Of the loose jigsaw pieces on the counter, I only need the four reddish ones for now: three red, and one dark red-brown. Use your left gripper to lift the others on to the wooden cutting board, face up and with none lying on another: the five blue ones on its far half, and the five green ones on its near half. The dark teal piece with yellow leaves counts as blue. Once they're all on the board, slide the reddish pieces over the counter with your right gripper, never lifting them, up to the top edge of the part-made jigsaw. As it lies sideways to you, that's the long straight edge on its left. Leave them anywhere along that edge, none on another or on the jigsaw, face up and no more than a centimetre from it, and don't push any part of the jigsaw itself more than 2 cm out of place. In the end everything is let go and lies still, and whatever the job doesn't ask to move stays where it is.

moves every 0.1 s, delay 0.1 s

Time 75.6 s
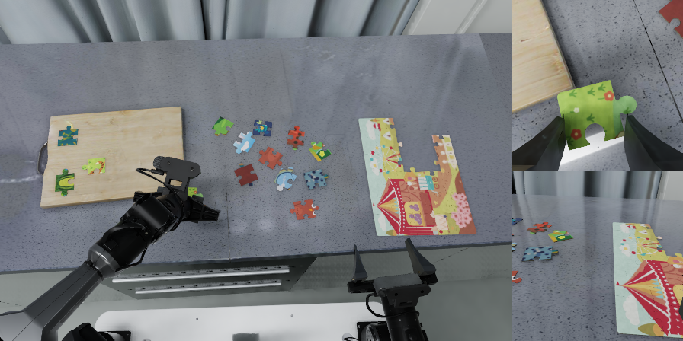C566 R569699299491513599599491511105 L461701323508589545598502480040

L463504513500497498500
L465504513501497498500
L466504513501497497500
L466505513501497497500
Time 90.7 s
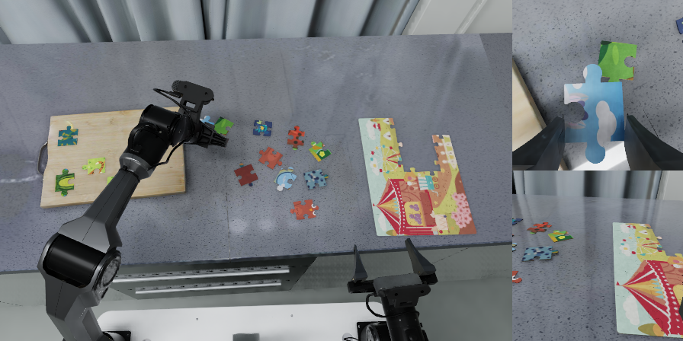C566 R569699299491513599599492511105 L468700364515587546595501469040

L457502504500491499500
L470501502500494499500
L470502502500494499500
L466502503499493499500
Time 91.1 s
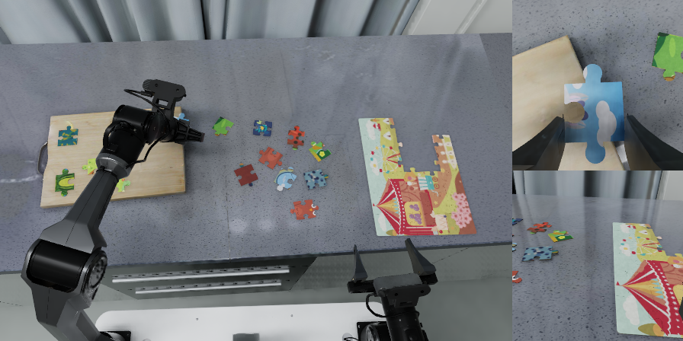C566 R569699299491513599599492511105 L455700365510587548597501477040

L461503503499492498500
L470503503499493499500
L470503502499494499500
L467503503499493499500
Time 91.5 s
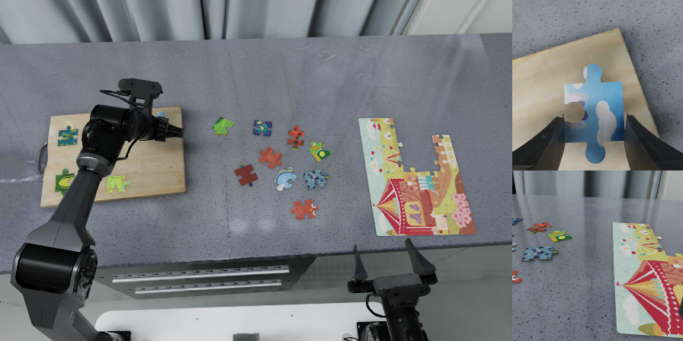C566 R569699299491513599599492511105 L444700366507587548599501485040

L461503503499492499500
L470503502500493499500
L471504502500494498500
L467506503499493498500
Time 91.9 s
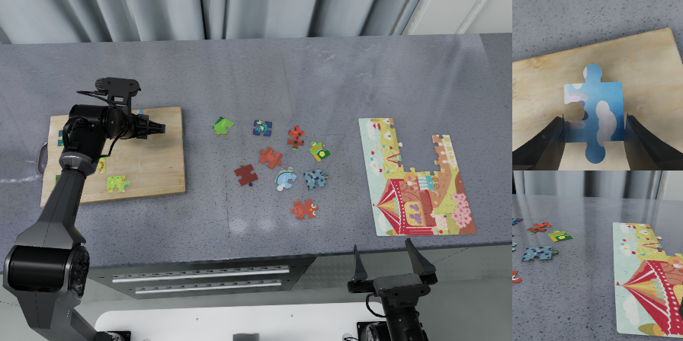C566 R569699299491513599599492511105 L432700366502587549600501493040

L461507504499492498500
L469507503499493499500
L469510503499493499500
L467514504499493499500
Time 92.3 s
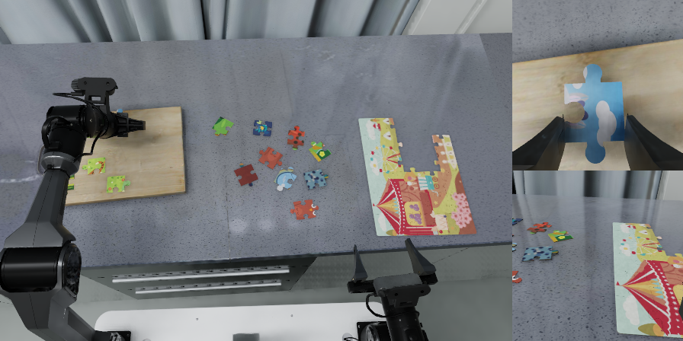C566 R569699299491513599599492511105 L421700367499587549600501502040

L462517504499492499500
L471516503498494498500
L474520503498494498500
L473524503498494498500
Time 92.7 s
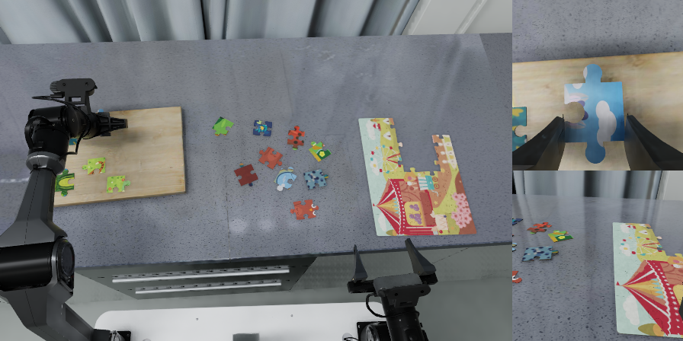C566 R569699299491513599599492511105 L409703367494587549600501509040

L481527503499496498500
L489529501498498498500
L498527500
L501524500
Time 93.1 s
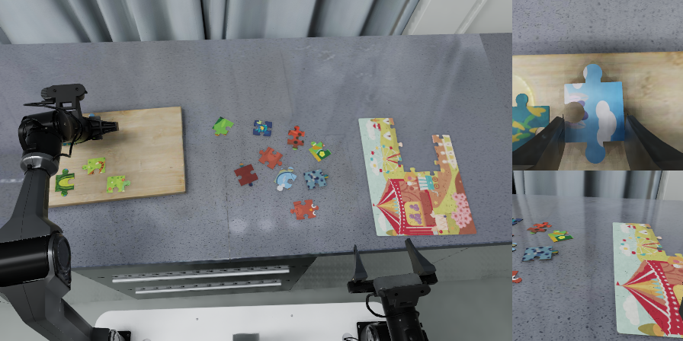C566 R569699299491513599599492511105 L404710367493587549599501512041

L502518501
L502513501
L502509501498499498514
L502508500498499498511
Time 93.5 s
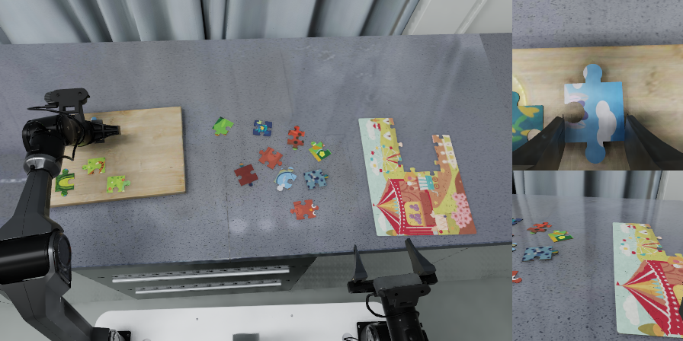C566 R569699299491513599599492511105 L404711367493587549599501512045

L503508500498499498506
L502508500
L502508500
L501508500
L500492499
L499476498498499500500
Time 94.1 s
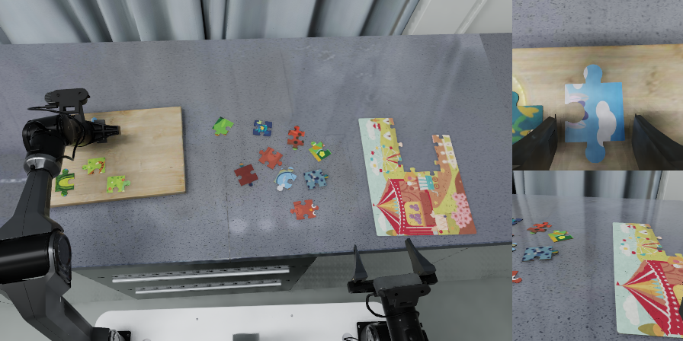C566 R569699299491513599599492511105 L404711367493587549599501512051

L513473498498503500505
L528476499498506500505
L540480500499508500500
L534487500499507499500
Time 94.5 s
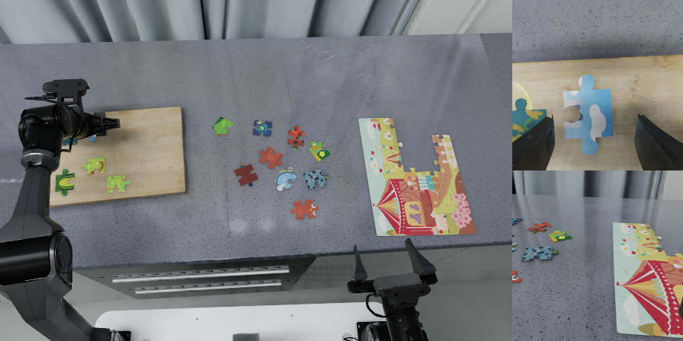C566 R569699299491513599599492511105 L410703368494587548600502507055

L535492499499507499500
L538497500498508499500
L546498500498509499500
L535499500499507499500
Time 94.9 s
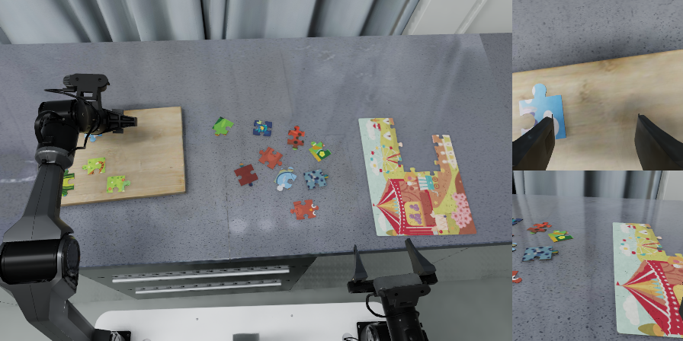C566 R569699299491513599599492511105 L421700369499587549600503498055

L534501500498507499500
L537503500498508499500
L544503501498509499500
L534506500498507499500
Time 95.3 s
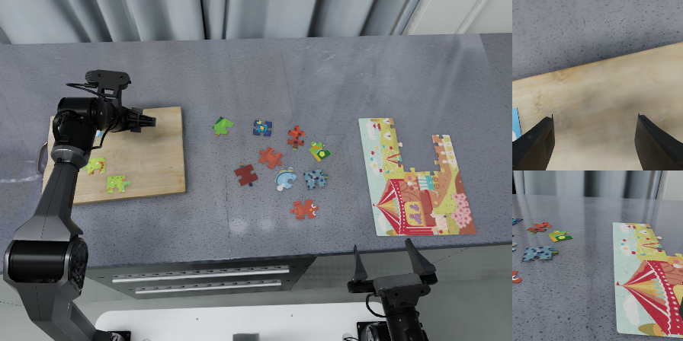C566 R569699299491513599599492511105 L432698370503587549599502489055

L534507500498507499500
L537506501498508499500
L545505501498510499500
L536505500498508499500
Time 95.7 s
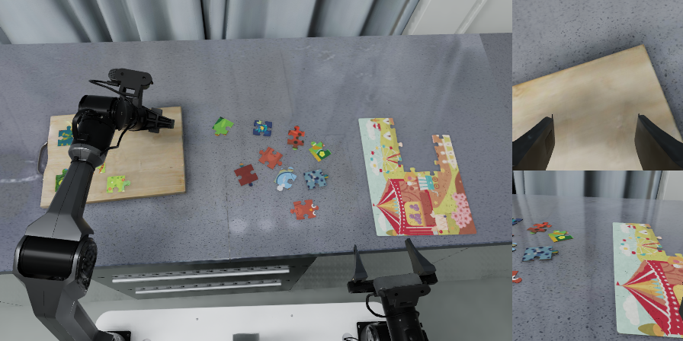C566 R569699299491513599599492511105 L443699371508587549598502481055

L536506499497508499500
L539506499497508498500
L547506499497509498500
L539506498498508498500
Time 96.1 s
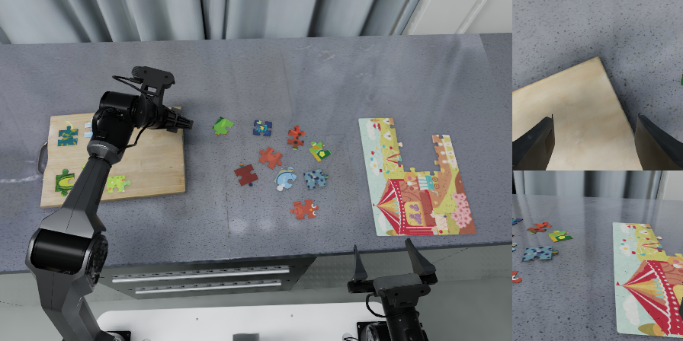C566 R569699299491513599599492511105 L454699372512587548596502472055

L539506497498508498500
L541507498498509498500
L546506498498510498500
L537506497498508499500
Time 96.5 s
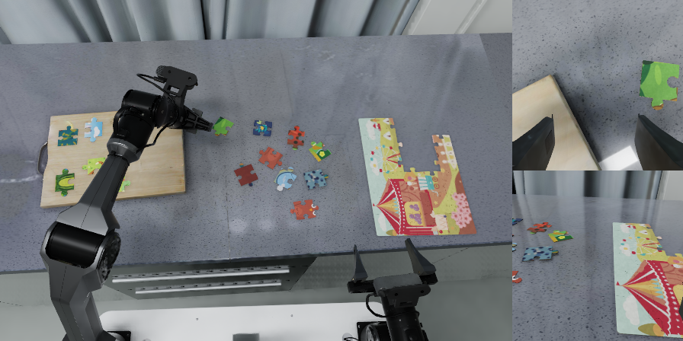C566 R569699299491513599599492511105 L466700373517587547593501464055

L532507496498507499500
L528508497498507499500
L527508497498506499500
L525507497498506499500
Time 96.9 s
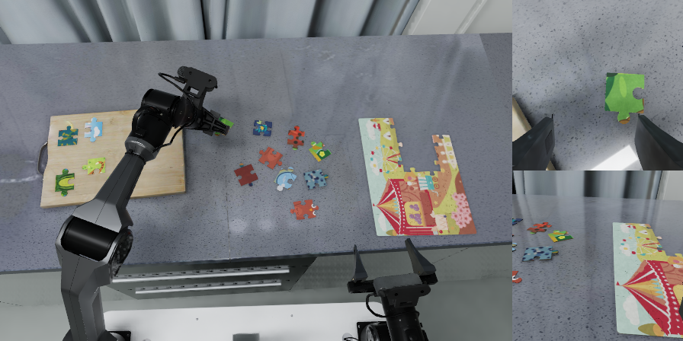C566 R569699299491513599599492511105 L474702374520587546591501458055

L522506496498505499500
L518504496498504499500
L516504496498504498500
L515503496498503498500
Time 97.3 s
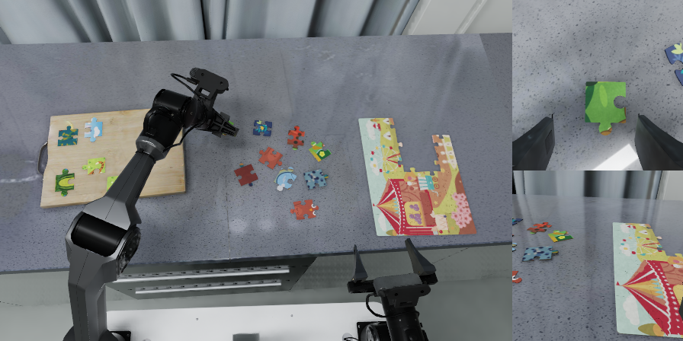C566 R569699299491513599599492511105 L479703374522587545589501454055

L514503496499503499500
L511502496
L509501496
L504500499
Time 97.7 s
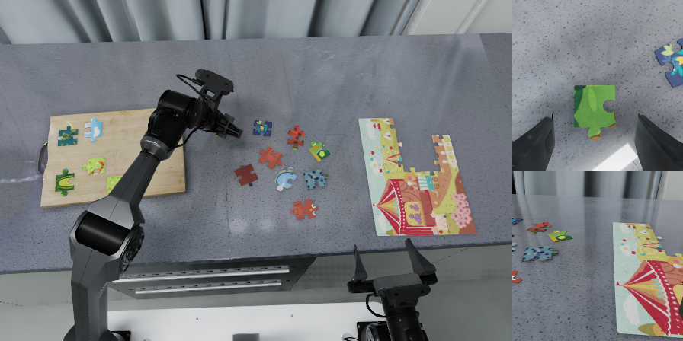C566 R569699299491513599599492511105 L481704374523587544588501453055

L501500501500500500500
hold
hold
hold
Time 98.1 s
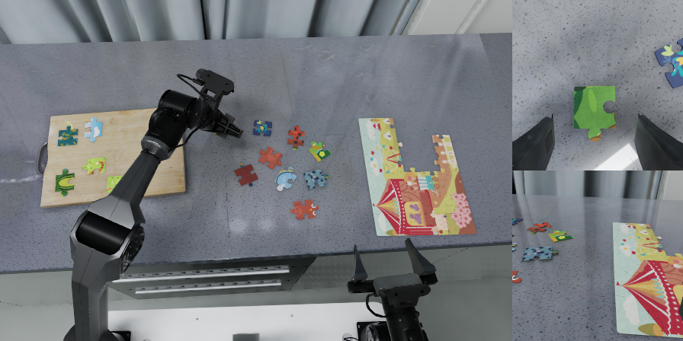C566 R569699299491513599599492511105 L481704374522587544588501453055

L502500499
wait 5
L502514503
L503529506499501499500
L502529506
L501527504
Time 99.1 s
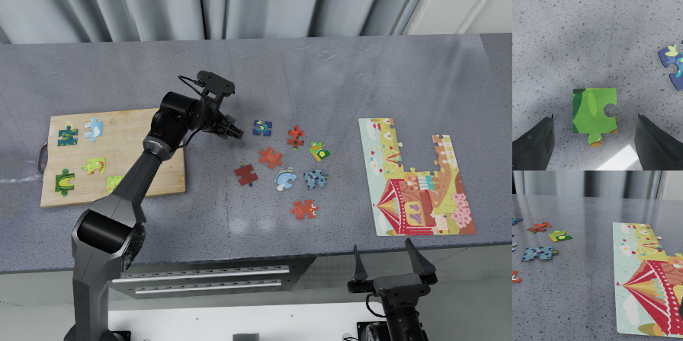C566 R569699299491513599599492511105 L482710375523587543588501452055

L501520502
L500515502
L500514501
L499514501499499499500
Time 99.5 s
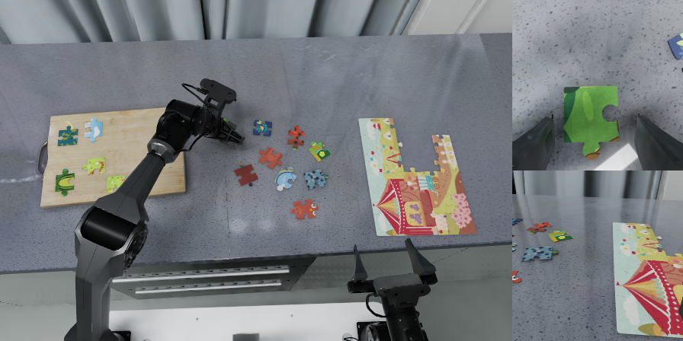C566 R569699299491513599599492511105 L482715375523587543588501452055

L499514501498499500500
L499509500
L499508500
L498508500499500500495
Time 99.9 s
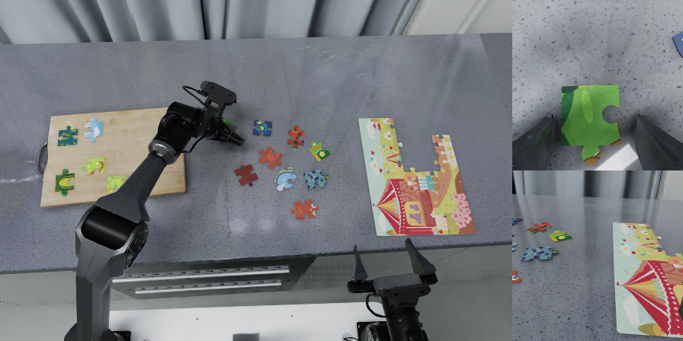C566 R569699299491513599599492511105 L482717375523587543588501452055

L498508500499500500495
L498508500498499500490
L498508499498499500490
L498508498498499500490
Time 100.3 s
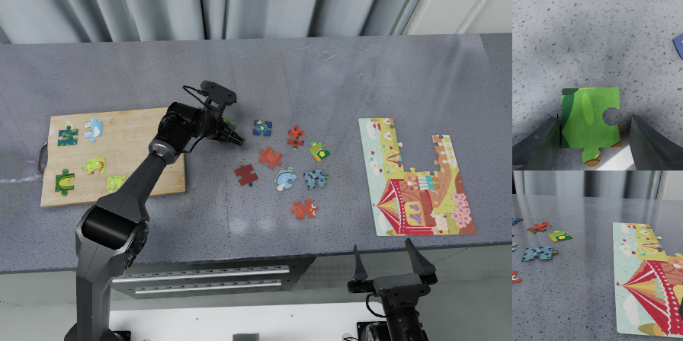C566 R569699299491513599599492511105 L482717376523587544588501452044

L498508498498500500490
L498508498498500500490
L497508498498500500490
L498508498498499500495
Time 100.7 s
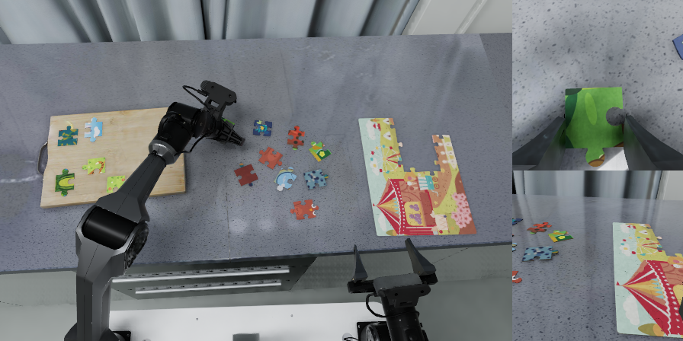C566 R569699299491513599599492511105 L482717376523587544588501452039

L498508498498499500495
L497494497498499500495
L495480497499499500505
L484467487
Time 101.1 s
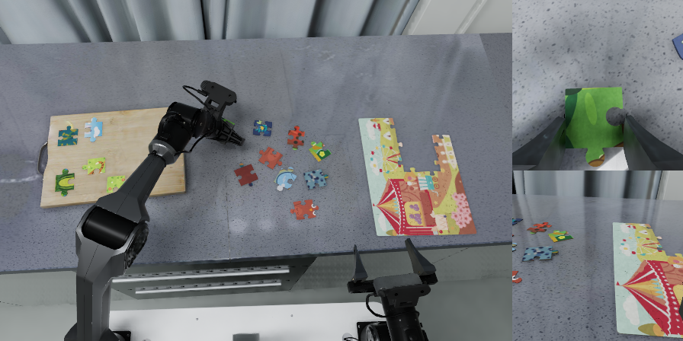C566 R569699299491513599599492511105 L482716375523587543587501451039

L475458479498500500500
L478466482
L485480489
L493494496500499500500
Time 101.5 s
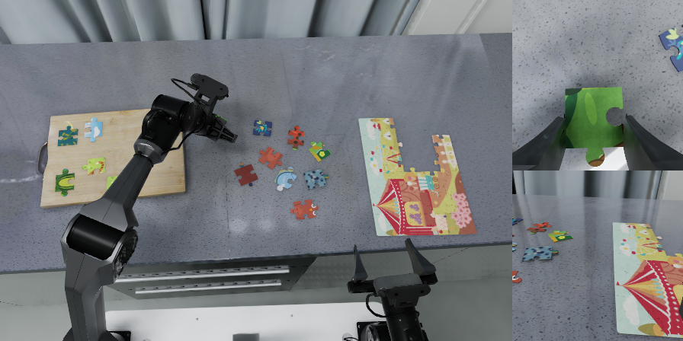C566 R569699299491513599599492511105 L477704371523587543587501452039

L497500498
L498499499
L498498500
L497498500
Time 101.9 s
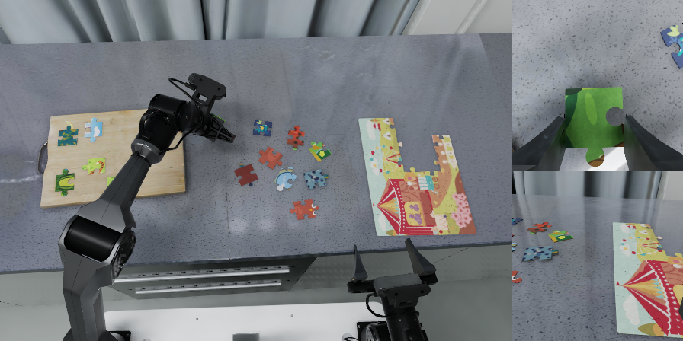C566 R569699299491513599599492511105 L477705371523587543587500452039

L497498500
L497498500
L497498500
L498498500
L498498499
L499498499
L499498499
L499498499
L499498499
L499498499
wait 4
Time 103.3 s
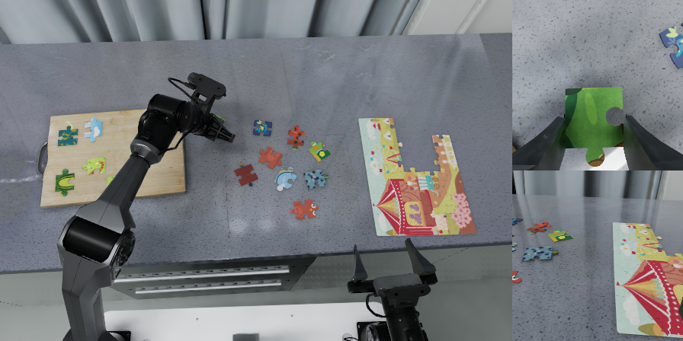C566 R569699299491513599599492511105 L477704371523587543588500452039

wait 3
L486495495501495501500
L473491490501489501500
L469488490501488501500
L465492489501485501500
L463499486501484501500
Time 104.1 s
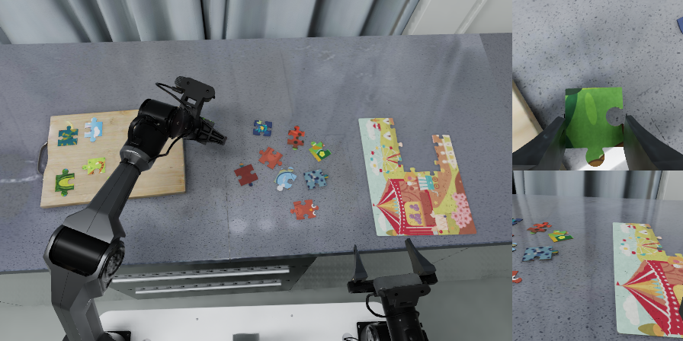C566 R569699299491513599599492511105 L469701366517588545593501462039

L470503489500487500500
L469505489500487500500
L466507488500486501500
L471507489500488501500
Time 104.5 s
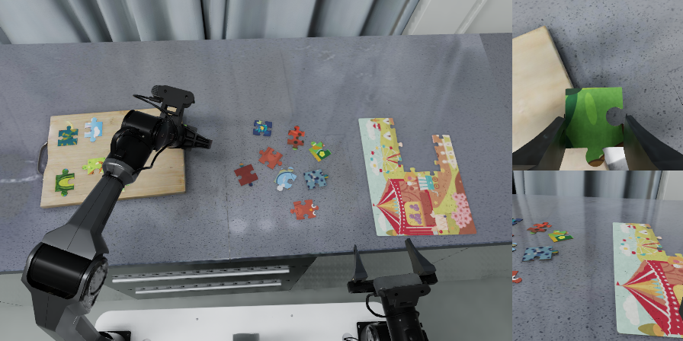C566 R569699299491513599599492511105 L459701359510588546597501478039

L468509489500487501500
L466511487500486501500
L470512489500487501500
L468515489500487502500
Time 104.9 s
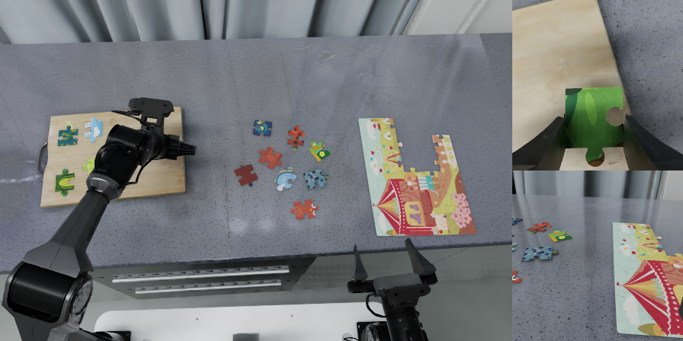C566 R569699299491513599599492511105 L449702353502588547600501493039

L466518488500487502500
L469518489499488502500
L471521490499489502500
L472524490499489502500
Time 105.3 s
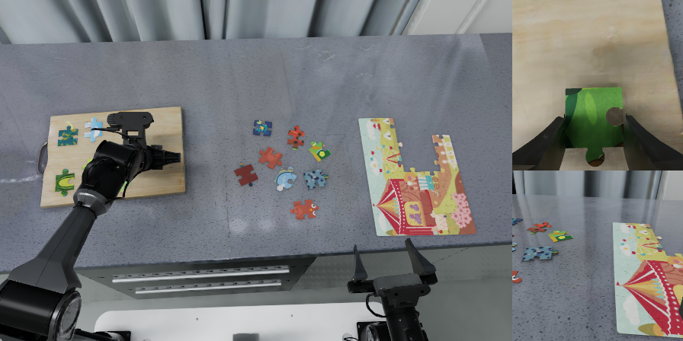C566 R569699299491513599599492511105 L439706347495588548600501509039

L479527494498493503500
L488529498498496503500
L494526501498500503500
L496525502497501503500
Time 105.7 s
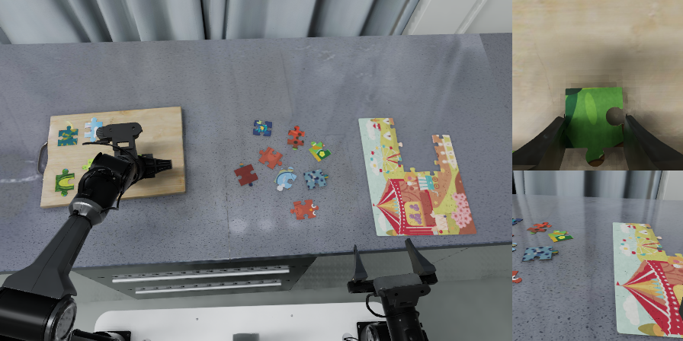C566 R569699299491513599599492511105 L436711345492588548599501514039

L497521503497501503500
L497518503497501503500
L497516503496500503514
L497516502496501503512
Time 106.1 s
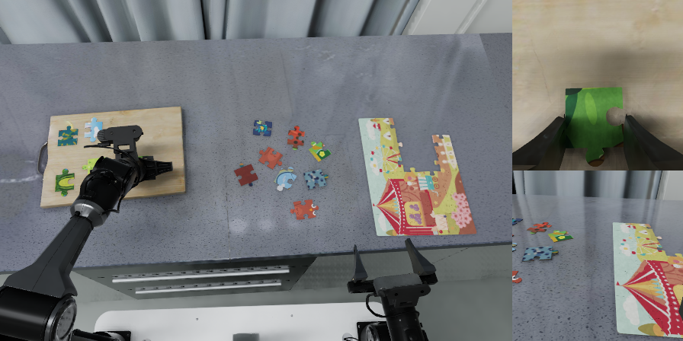C566 R569699299491513599599492511105 L436712345492587548599501514043

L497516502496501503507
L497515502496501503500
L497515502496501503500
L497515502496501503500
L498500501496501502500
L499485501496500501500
